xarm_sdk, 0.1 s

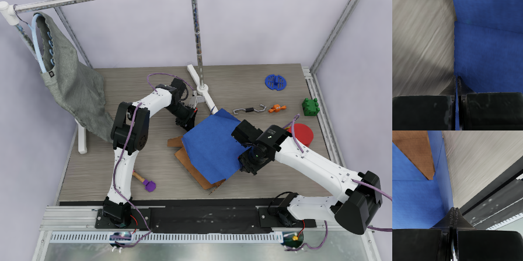R 146 -143 130, 18 -3 -98, -81 -57 -14, 0. L 360 43 26, -16 -63 -76, -59 -55 58, 0. Camera -175 17 950, 51 1 -86, -1 -100 -2
right.set_servo_cartesian([146.5, -143.4, 130.1, -172.1, -7.1, -56.2])
right.set_gripper_position(0)
left.set_servo_cartesian([359.9, 42.9, 25.8, 142.4, -16.6, -34.6])
left.set_gripper_position(0)

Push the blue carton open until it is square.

right.set_servo_cartesian([158.5, -132.9, 132.0, -169.2, -6.5, -57.9])
right.set_gripper_position(4)
left.set_servo_cartesian([357.8, 36.0, 31.9, 142.8, -16.4, -35.3])
